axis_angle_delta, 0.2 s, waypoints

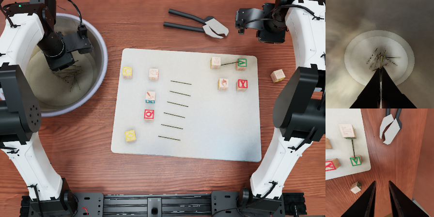R 488 -317 135, 32 -4 -95, 94 -12 32, 25. L 414 279 78, 4 -1 -100, -91 -42 -3, 4. Camera 16 -7 856, 31 -1 -95, -1 -100 1

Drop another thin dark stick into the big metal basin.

right position: 0.1 0.0 0.1; rotation: 0.86 0.34 -0.38 0.4; gripper: 2.7
left position: -0.3 0.0 -0.8; rotation: -0.57 0.70 0.43 1.4; gripper: 0.0
